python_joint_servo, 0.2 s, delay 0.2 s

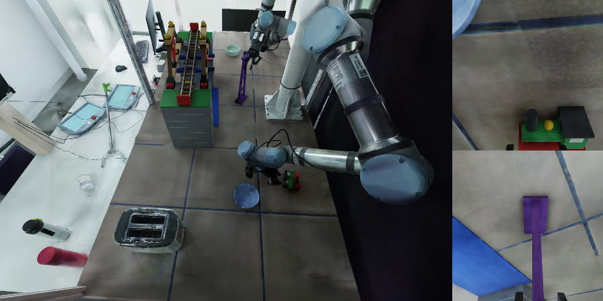R joints 13 -55 133 -269 -85 21, 278 -136 238, 30 57 -77, -88 47 0, 37. L joints -42 -62 -115 -92 -145 -27, 119 651 102, -64 4 -77, -7 -100 1, 47. Camera 384 1118 1019, 2 -57 -82, -100 -5 1
right.servo_j([0.230, -0.953, 2.319, -4.687, -1.484, 0.364])
right.gripper.move(0.037)
left.servo_j([-0.729, -1.083, -2.003, -1.606, -2.537, -0.473])
left.gripper.move(0.047)

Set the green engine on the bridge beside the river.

left.servo_j([-0.652, -1.091, -1.907, -1.799, -2.544, -0.610])
left.gripper.move(0.040)
